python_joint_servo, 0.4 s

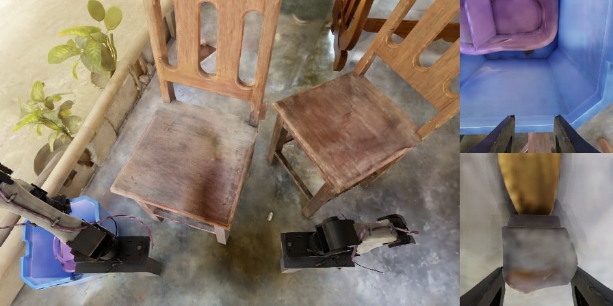R joints -82 209 98 15 6 -45, 12 -500 23, -11 9 -99, -59 -81 -1, 49. L joints 60 134 51 -5 1 -44, 153 569 354, 4 2 -100, 97 25 4, 29. Camera -134 -44 1367, 47 -1 -88, -2 -100 0
right.servo_j([-1.425, 3.654, 1.709, 0.269, 0.099, -0.791])
right.gripper.move(0.049)
left.servo_j([1.048, 2.338, 0.887, -0.081, 0.023, -0.772])
left.gripper.move(0.029)

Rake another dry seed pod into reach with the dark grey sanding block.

right.servo_j([-1.427, 3.652, 1.696, 0.279, 0.101, -0.789])
right.gripper.move(0.045)
left.gripper.move(0.030)
